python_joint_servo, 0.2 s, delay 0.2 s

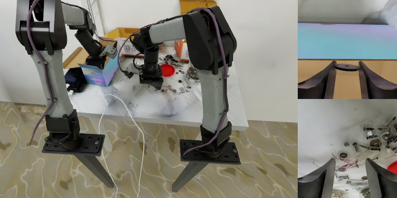R joints 38 117 86 -60 -2 -62, 299 -50 39, -3 2 -100, 98 18 -3, 47. L joints 3 118 89 -67 24 103, 374 233 46, -7 -41 -91, -99 15 0, 34. Camera -217 -28 571, 62 2 -78, 5 -100 2
right.servo_j([0.658, 2.039, 1.496, -1.048, -0.035, -1.088])
right.gripper.move(0.047)
left.servo_j([0.050, 2.059, 1.557, -1.164, 0.414, 1.799])
left.gripper.move(0.034)

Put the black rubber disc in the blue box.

right.servo_j([0.653, 2.064, 1.505, -1.019, 0.004, -1.101])
left.servo_j([0.049, 2.059, 1.557, -1.171, 0.418, 1.799])
left.gripper.move(0.026)
